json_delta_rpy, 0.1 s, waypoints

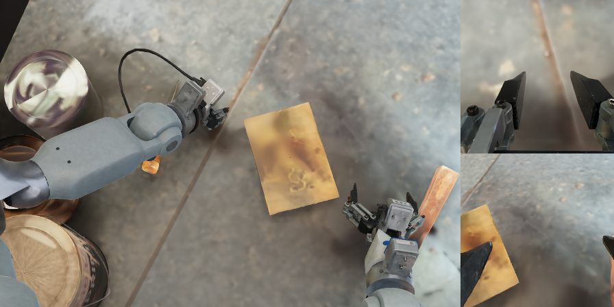R 427 -208 238, 81 12 -57, 14 -99 -1, 101. L 552 165 60, 56 -23 -80, -39 -92 0, 43. Camera 136 3 1329, 24 8 -97, 31 -95 0

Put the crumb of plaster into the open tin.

{"left": {"position": {"x": 7.2, "y": -4.0, "z": -6.1}, "rotation": {"roll": -0.6, "pitch": -0.5, "yaw": 1.1}, "grip": 0.43}}
